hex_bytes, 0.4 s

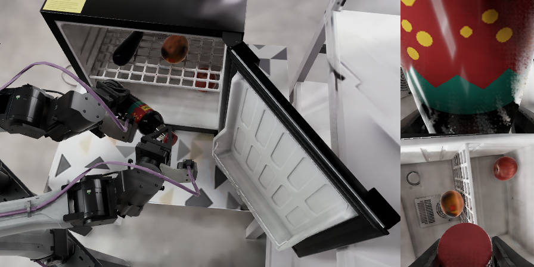R -76 630 300, 33 28 90, -13 96 -25, 34. L -191 642 394, 48 59 65, -33 80 -49, 61. Camera 960, 0 90 44, 100 0 0

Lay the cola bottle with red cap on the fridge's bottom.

80A7F87FB80E8087F1FFF8018038037FE80F7FBC68
